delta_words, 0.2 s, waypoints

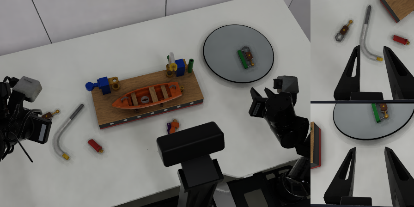R 286 797 438, -13 44 89, 98 20 5, 39. L -265 717 323, 17 80 57, 94 3 -33, 33. Camera 902, 0 89 45, 100 0 0

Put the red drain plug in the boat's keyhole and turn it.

R left 38 down 4 near 11 ccw 6 close 1 L left 5 up 5 near 19 tipaway 3 ccw 6 open 1
